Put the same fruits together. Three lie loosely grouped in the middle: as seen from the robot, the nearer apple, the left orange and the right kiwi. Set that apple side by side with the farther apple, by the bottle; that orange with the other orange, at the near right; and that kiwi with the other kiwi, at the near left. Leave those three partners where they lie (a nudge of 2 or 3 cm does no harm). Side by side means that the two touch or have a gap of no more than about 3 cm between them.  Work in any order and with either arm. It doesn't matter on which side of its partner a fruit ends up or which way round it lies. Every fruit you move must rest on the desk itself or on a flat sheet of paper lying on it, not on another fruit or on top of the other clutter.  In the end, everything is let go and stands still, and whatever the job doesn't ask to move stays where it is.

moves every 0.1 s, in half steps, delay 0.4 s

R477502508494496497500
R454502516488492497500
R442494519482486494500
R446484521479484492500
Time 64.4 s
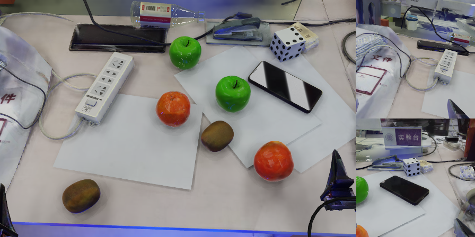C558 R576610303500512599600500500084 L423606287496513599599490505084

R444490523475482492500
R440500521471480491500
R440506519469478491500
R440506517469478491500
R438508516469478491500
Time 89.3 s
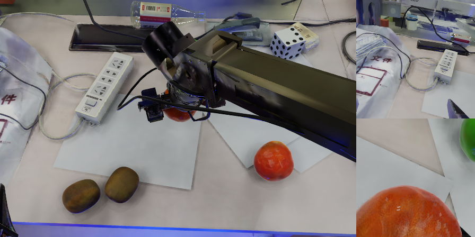C558 R504626336493592539597498523074 L423606287496513599599490505084

R551454442500544498490
R553454443500546498490
R551454444500538498490
R553456447500530496490
R535472465502516496490
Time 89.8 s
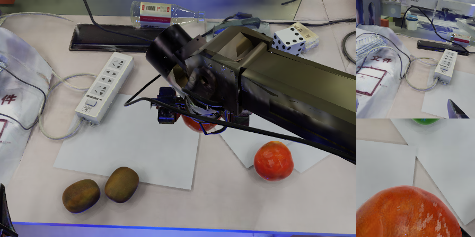C558 R513615323505592539600498491074 L423606287496513599599490505084

R520490484502508496490
R510500497
R508500499
R508498499
R506498499
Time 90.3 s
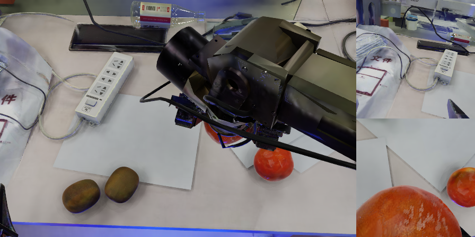C558 R522606313513592537595499470074 L423606287496513599599490505084

R504498500
R504498498
hold
hold
hold
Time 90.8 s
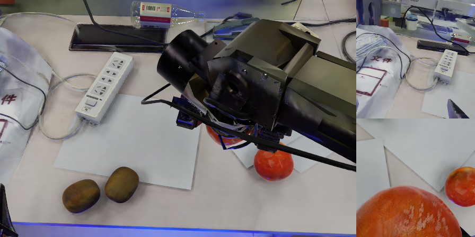C558 R522606313514592538595498469074 L423606287496513599599490505084

hold
R507528491
R514554479
R514568475
R510566479
R510564481
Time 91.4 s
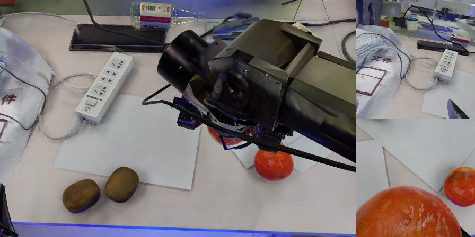C558 R523607312515591538595497469074 L423606287496513599599490505084

R507566485
R505562488
R501554492
R500542496
R496522500
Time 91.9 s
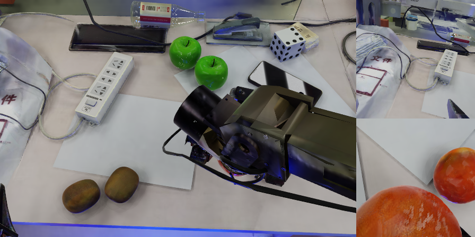C558 R528623305516592537595495469074 L423606287496513599599490505084

R496520504
R496522504
R498526502
R498522502
R498520502
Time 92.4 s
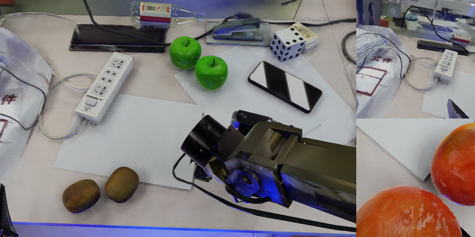C558 R530633302515591537595497469074 L423606287496513599599490505084

R498518502
R498518502
R498516504
R498510502500500500514
R498504502500500500511
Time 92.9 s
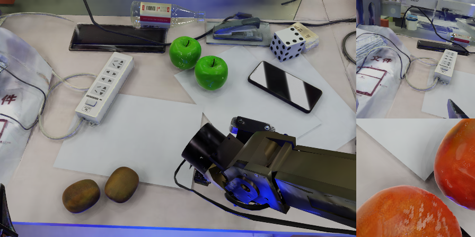C558 R530638302515591538595497469074 L423606287496513599599490505084

R498502502500500500508
hold
hold
hold
hold
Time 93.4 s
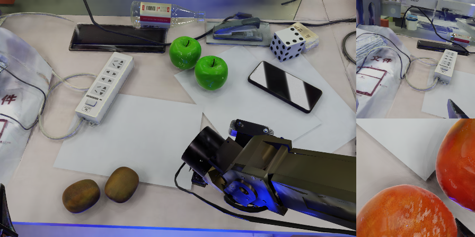C558 R530640302515591538595497469083 L423606287496513599599490505084

hold
R497474492
R493448483
R493412471
R495394463
R499398462
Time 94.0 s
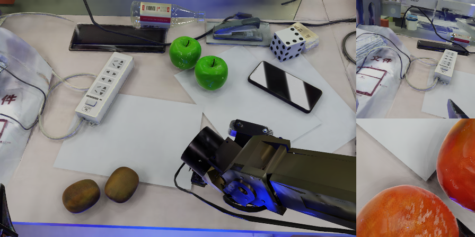C558 R530640302515591538595497469083 L423606287496513599599490505084

R503408462
R508448475496502496500
R509482487
R509500495
R504500498
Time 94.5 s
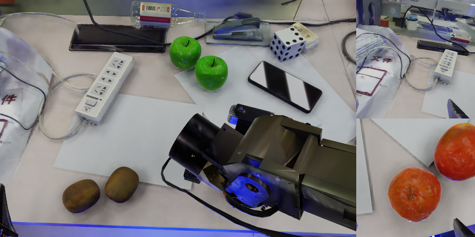C558 R526619296513591539595499470083 L423606287496513599599490505084

R504500498
R504500498
hold
hold
hold
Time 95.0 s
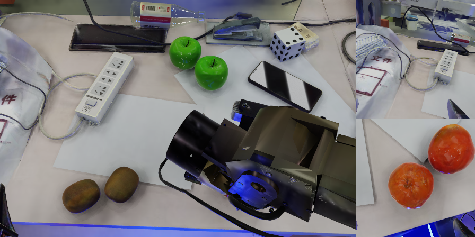C558 R526614294514591538595498469083 L423606287496513599599490505084

hold
hold
hold
hold
hold
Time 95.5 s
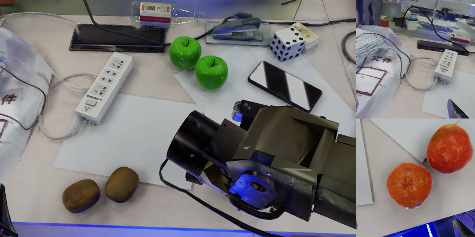C558 R527614294515591538595497469083 L423606287496513599599490505084

hold
hold
hold
hold
hold
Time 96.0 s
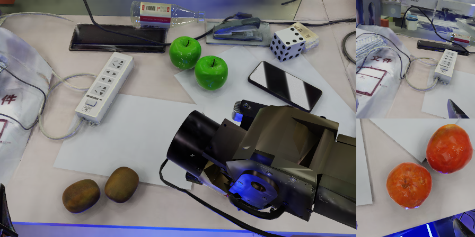C558 R527614294515591538595497469083 L423606287496513599599490505084

hold
hold
hold
hold
hold
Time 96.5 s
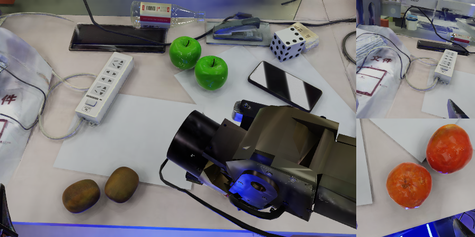C558 R527614294515591538595497469083 L423606287496513599599490505084

done
